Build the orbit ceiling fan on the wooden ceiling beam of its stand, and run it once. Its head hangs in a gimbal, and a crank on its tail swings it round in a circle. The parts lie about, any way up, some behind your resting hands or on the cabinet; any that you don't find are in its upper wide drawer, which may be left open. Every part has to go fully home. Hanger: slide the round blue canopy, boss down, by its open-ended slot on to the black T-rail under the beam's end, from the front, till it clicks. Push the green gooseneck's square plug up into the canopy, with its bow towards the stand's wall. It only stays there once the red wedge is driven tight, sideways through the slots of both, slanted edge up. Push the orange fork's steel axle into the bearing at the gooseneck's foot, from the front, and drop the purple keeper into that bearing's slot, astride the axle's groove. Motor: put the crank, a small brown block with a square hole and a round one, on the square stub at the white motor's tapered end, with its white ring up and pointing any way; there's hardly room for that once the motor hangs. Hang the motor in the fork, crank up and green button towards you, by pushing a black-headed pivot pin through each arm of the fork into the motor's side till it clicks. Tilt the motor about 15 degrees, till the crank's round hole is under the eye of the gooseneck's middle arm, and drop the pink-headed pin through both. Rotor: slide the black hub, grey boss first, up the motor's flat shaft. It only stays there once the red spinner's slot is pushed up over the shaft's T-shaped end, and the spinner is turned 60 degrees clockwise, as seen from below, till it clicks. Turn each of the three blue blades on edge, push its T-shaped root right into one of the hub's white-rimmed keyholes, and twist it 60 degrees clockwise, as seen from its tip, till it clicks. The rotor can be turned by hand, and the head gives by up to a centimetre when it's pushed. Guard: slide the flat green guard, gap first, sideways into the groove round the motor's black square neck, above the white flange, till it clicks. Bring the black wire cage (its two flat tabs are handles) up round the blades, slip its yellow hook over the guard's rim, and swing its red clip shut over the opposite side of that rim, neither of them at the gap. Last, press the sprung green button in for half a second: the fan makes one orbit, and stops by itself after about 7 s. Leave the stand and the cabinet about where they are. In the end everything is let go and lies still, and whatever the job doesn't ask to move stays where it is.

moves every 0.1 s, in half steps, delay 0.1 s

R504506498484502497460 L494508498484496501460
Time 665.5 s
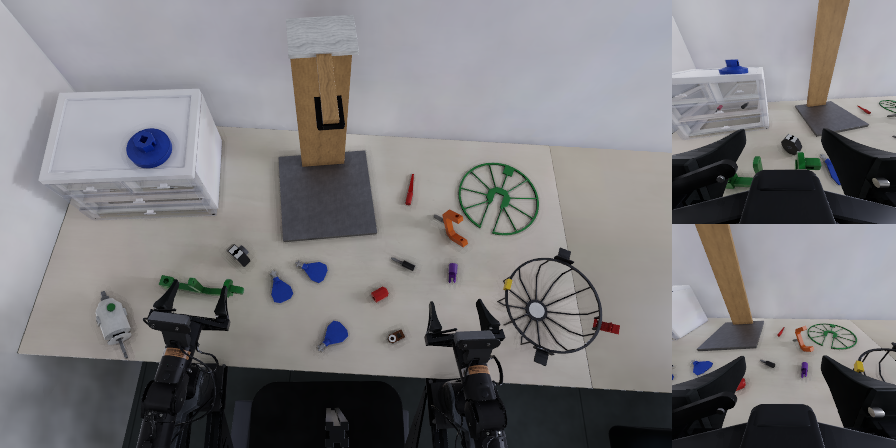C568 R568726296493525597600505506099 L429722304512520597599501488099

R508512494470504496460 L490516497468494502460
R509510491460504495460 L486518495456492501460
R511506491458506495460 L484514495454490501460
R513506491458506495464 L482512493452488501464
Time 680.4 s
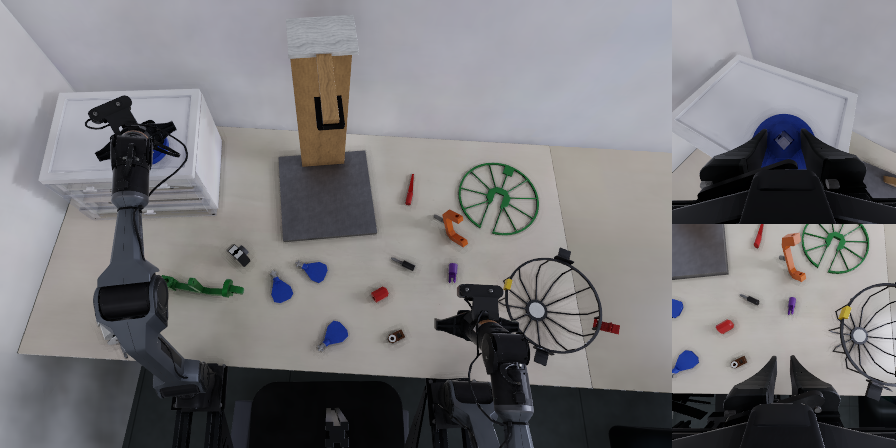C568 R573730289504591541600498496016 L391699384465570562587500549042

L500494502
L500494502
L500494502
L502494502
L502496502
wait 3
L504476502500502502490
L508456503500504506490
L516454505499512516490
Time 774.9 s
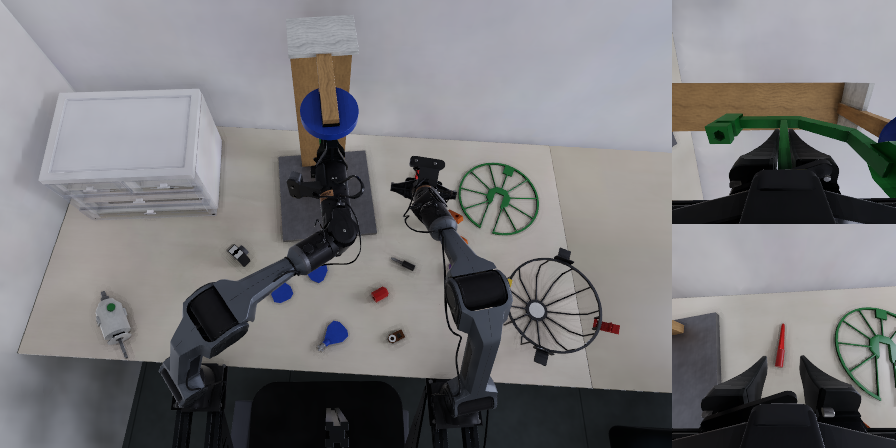C568 R560751380513577562598497482041 L497680375490499599500400499010

R486524475488506505500
R489524477490506505500
R489524477490504505500
R489524477490504505500
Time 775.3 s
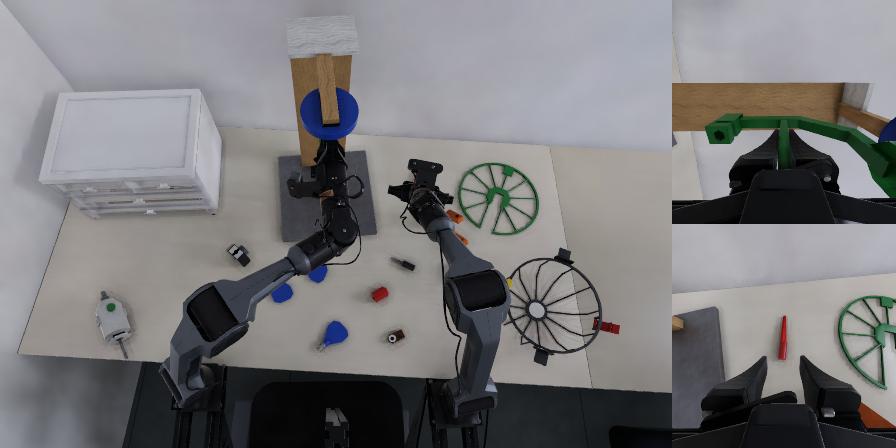C568 R559753378513579560598499480041 L497680375490499599500400499010

R491522479490504503500
R493518482492502500500
R495514486
R495514488
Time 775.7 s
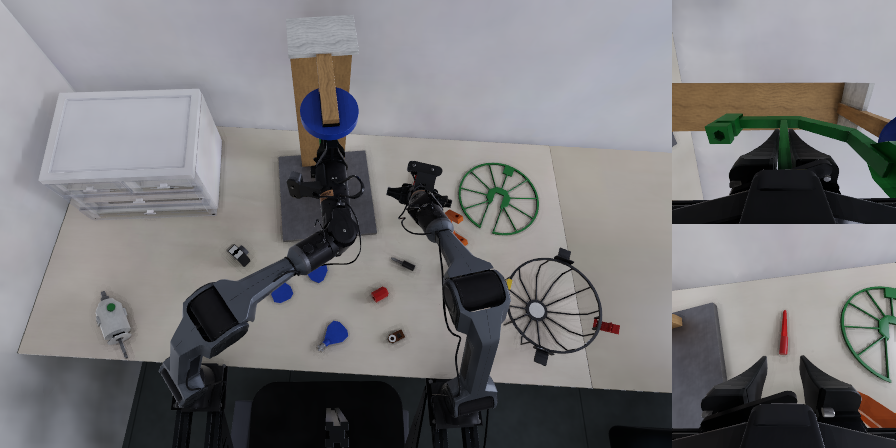C568 R558754376513581558597501478041 L497680375490499599500400499010

R495514488
R495512490
R495514490
R495512490
R495512490
R495512490
R495512490
R495510490
R495510490
R495510490
R498510492
R498510492
R498508492
R498508492
R498508492
R498508492
R498508492
R498508492
R498508492
R498506494
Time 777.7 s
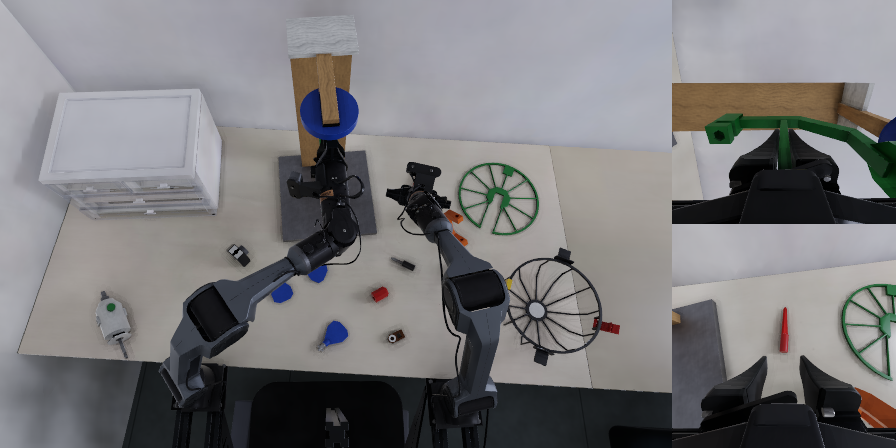C568 R557755375513582556598500478041 L497680375490499599500400499010

R500504498
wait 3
R500502498
R500502498498502502500
R500504498
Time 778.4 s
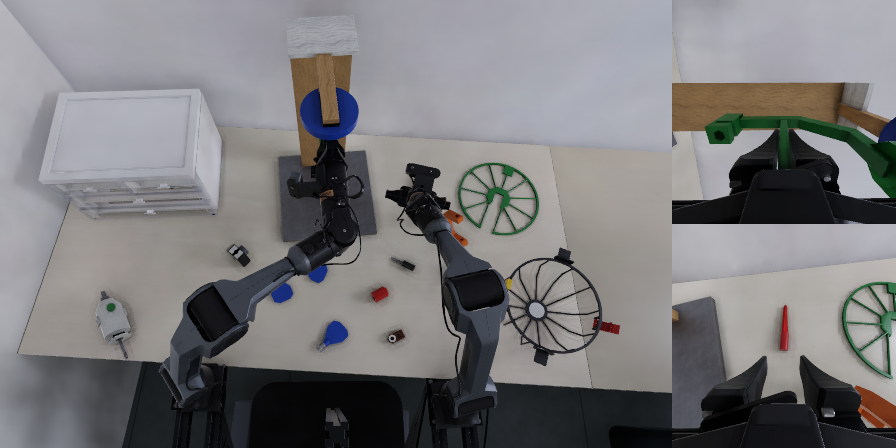C568 R557756375513582556598500478041 L497680375490499599500400499010

hold
hold
hold
hold
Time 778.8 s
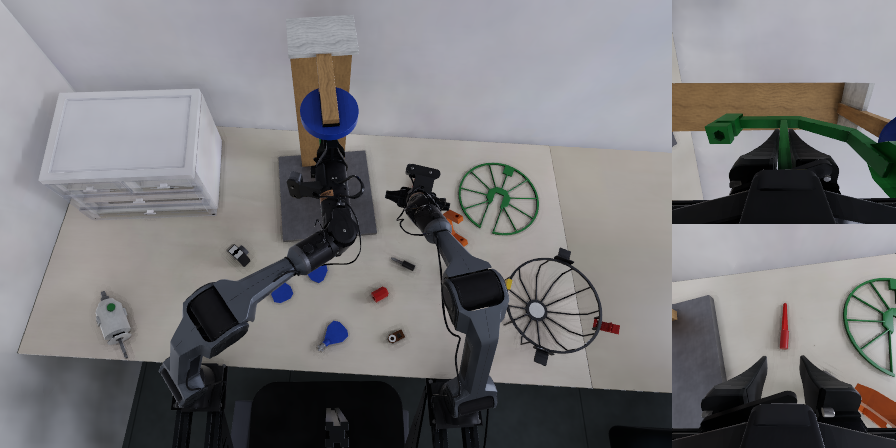C568 R557756374513582555597500477041 L497680375490499599500400499010

hold
R505516514502504500500
R510532525502508500500
R508526526504506500500
R506520530506504500500
R506516534508504501500
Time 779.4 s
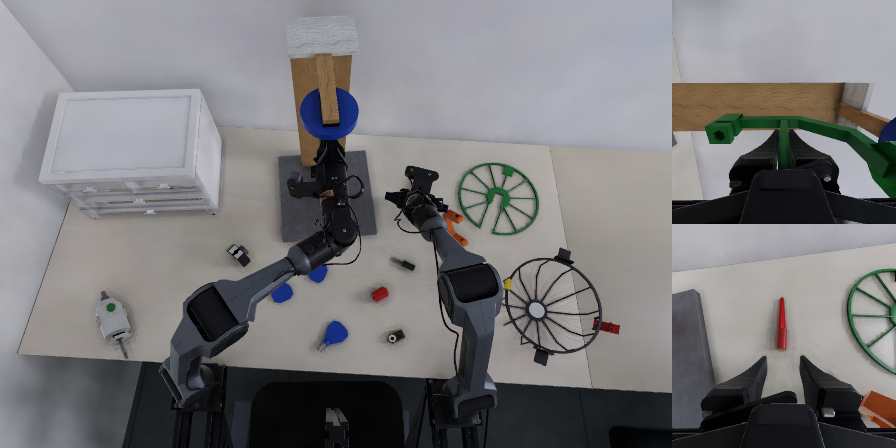C568 R558763376515583553597498474041 L497680375490499599500400499010

R504510534508502501500
R504510532508502501500
R506506530508502501500
R508504528508502501500
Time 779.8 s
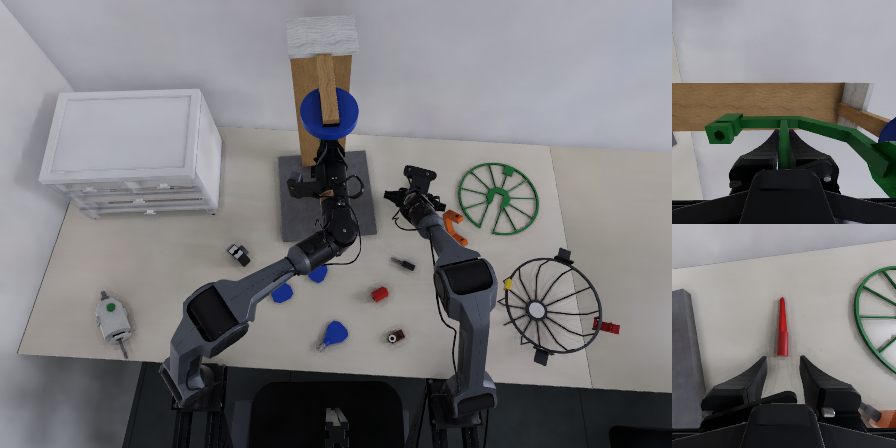C568 R558767379517583554596498473041 L497680375490499599500400499010

R507500524506500502500
R507500524506500504500
R505500524506500504500
R505502524506500504500
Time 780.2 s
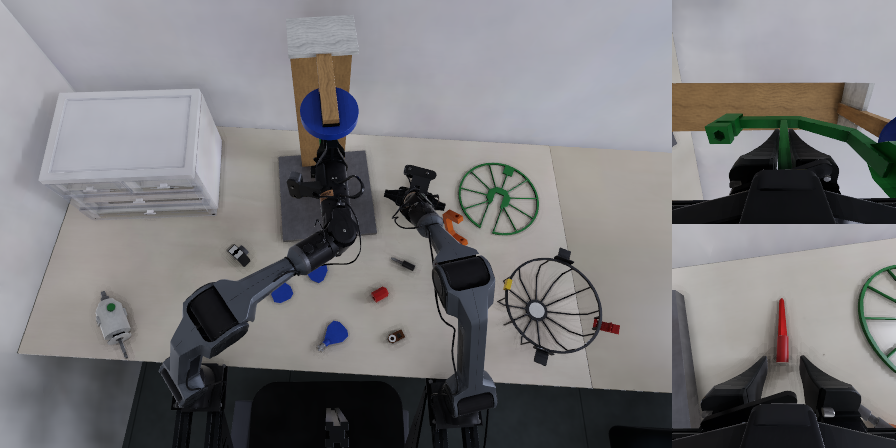C568 R559769380517582554596498473041 L497680375490499599500400499010

R505502522
R505496518
R503492516
R503490514
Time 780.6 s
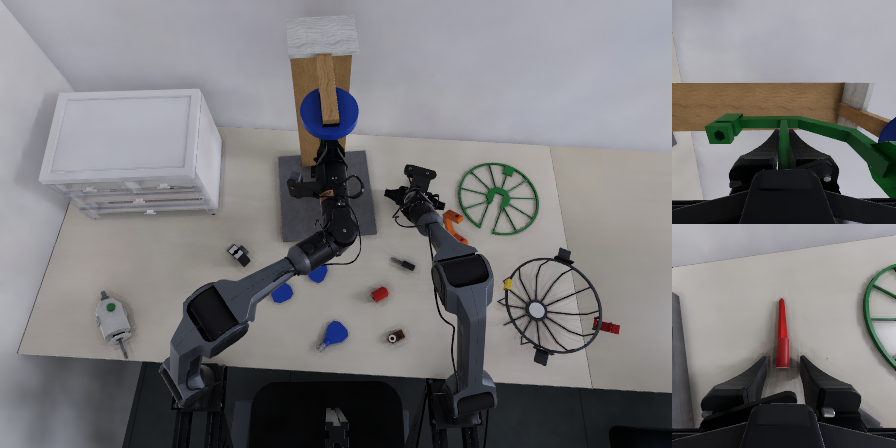C568 R559771382516582554596499473041 L497680375490499599500400499010

R503490514
R503490514
R503490514
R503490512
R503490512
R503490512
R503490512
R503490512
R503492512
R503492510
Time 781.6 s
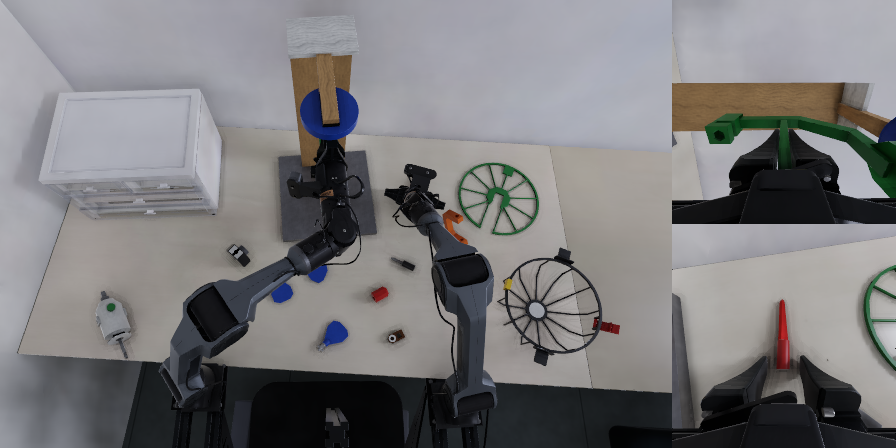C568 R559770382516582555596500473041 L497680375490499599500400499010

R503492510
R503492510
R505492510
R502492508
R502492508
R502492508
R502492508
R502492508
R502492508
R502492508
R502494508
R502494506
R500496504
R500496502
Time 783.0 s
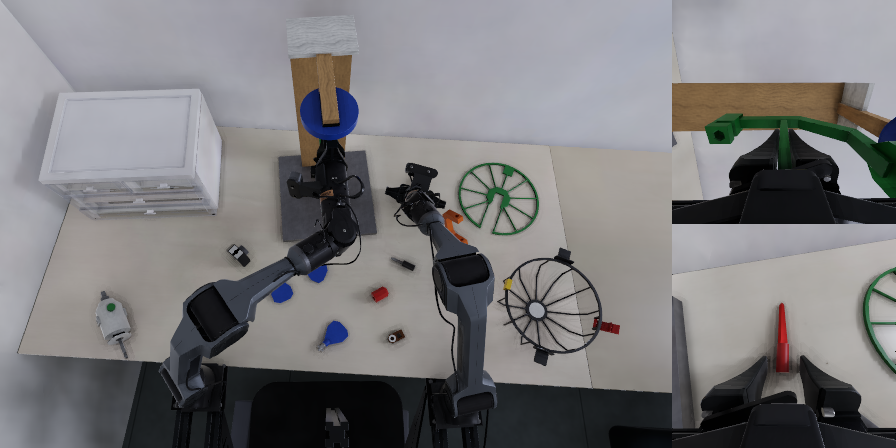C568 R560770383515582556596500473041 L497680375490499599500400499010

R500496502
R500496502
R500496502
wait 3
R500498502500500500460
R500498502500500500460
R500498500500500500475
R500500500500500498486
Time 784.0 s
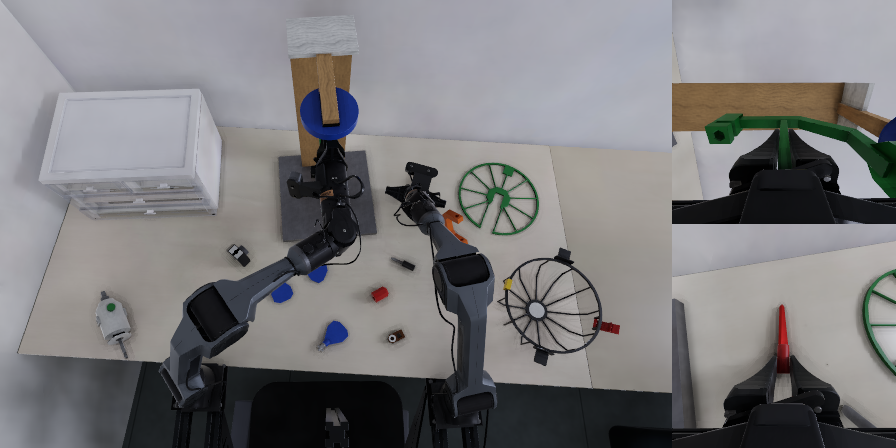C568 R560769384515581556596501473016 L497680375490499599500400499010

R500502498500500500486
R500500498500500500486
hold
hold
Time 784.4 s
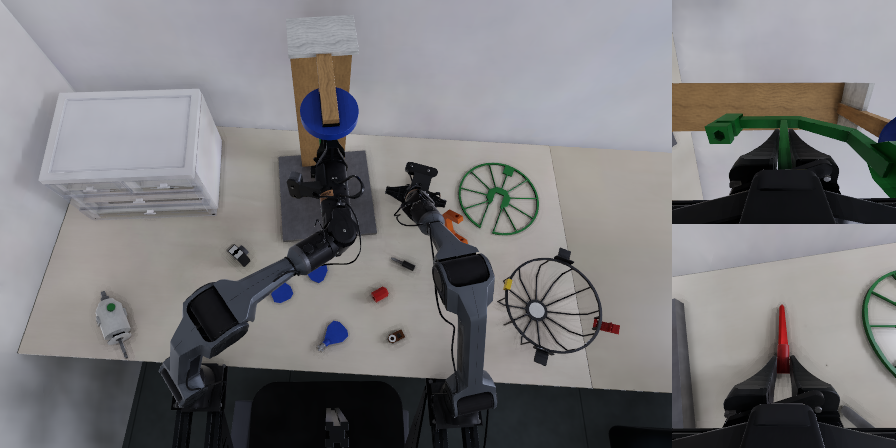C568 R560769384516581556596500473016 L497680375490499599500400499010

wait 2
R498476498
R498450500
R498430506504492496490
R497422514510486493490
R496422526515476491490
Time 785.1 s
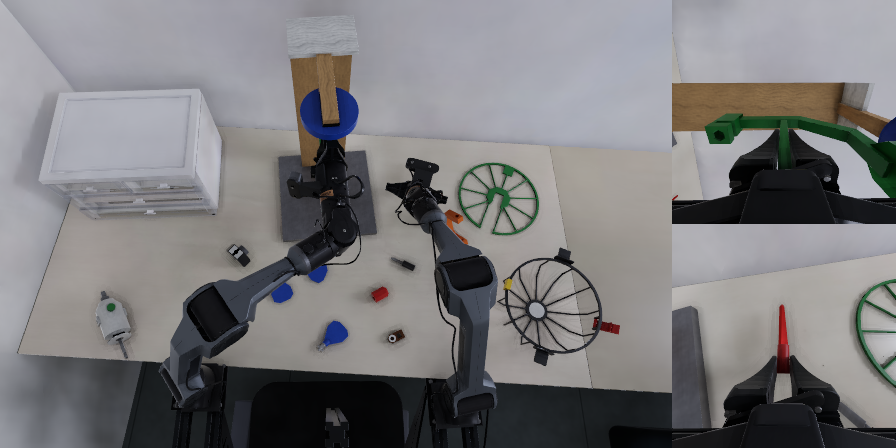C568 R559763384514580558597500475015 L497680375490499599500400499010

R494426532519470489490
R488426539525466486490
R485422543529462484490
R482420539531462482490
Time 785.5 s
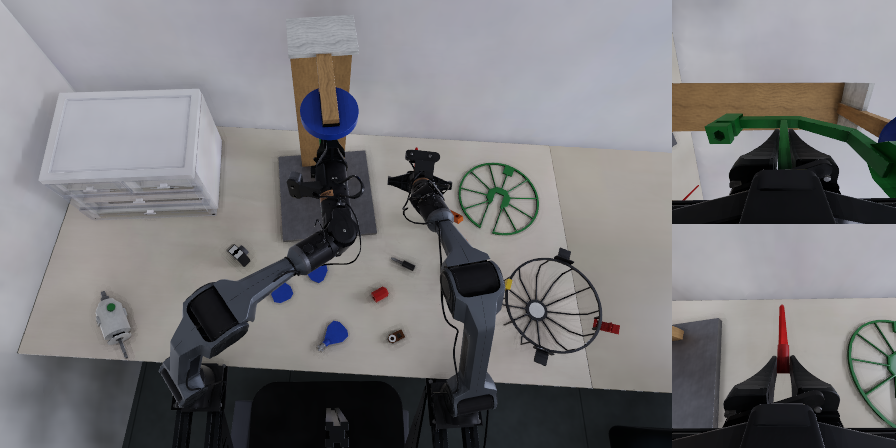C568 R558752389509573567600496491015 L497680375490499599500400499010

R484420535531460480490
R484420529531462480490
R484422525531462478490
R481424519531464476490
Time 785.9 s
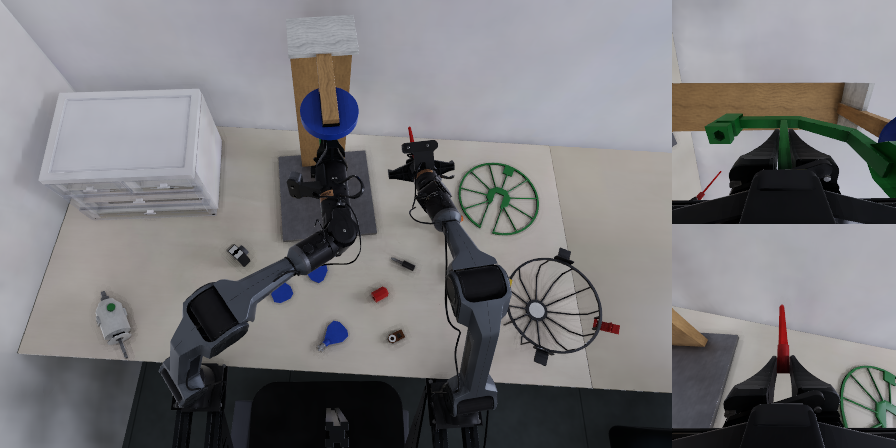C568 R555739396499560580598486511015 L497680375490499599500400499010

R481422517532464474490
R481422513532466474490
R483420509534468474490
R484420505536472474490
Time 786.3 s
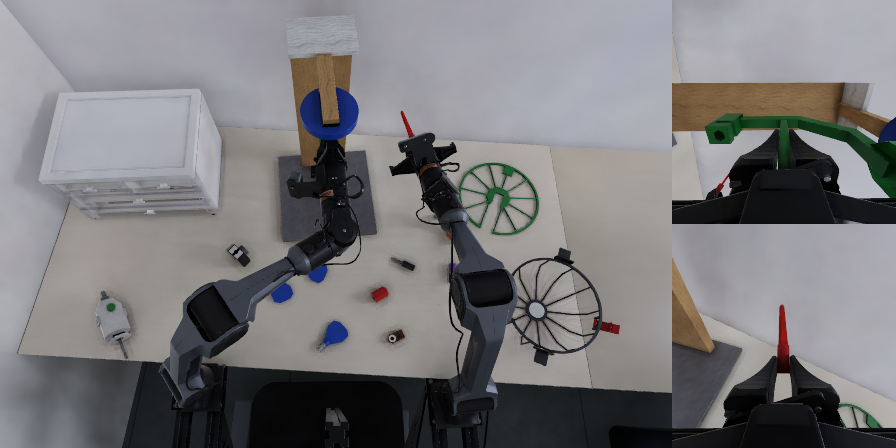C568 R553727399489546588592470527015 L497680375490499599500400499010

R484418503536474474490
R484416501536476474490
R484416497536476474490
R484416493538476474490
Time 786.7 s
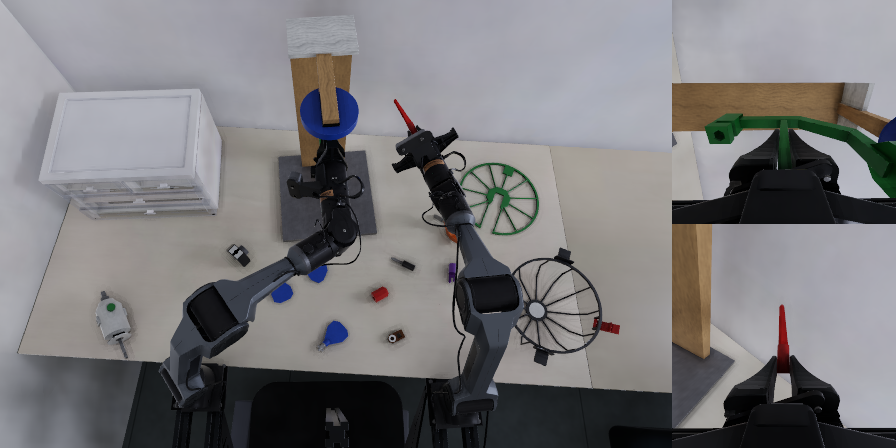C568 R550713400480529594580450533015 L497680375490499599500400499010

R481418489538476472490
R481418485538478472490
R481418481538478472490
R481420477538480472490
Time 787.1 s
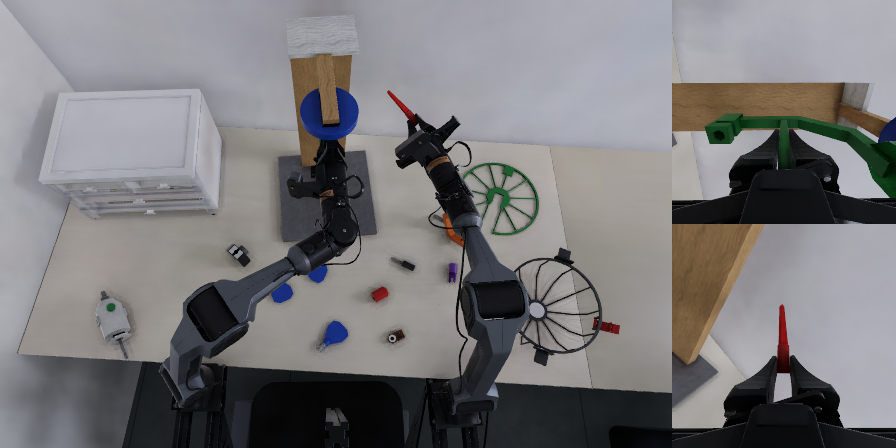C568 R547700399470513595566431530015 L497680375490499599500400499010

R480422473538480472490
R478424469540482471490
R480426467540482471490
R480428465540484473490
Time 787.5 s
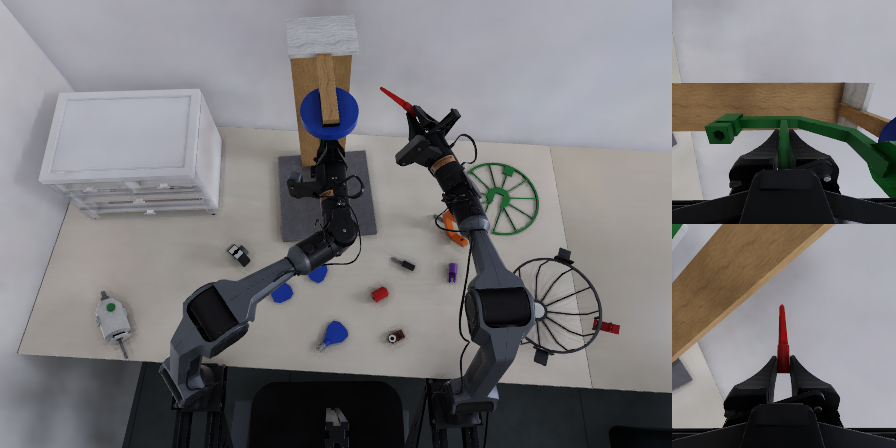C568 R544688395460498592550416520016 L496680375490499599500400499010

R482428463540484473490
R481430459540486473490
R481432455542486473490
R481436451542486473490
